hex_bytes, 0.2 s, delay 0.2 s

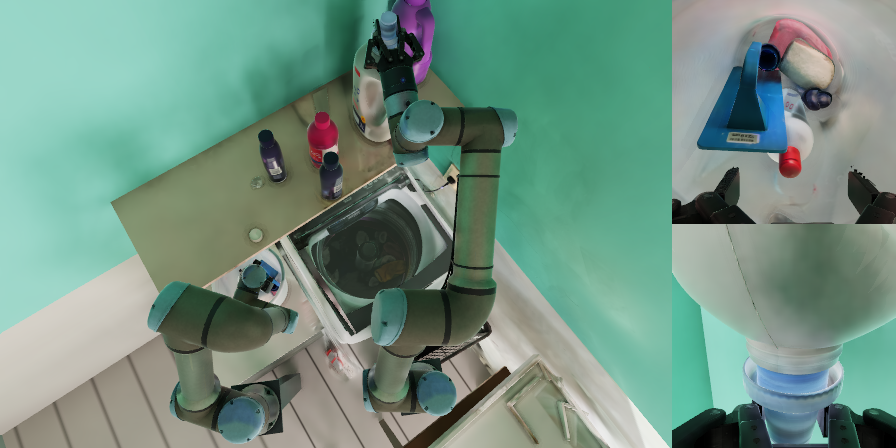R 116 666 703, -18 -27 94, -98 0 -19, 41. L -353 1474 275, -30 94 16, -46 0 -89, 88. Camera 1750, 0 95 32, 100 0 0

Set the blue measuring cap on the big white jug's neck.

8217FF7FA800800800C8C800800800800800800000
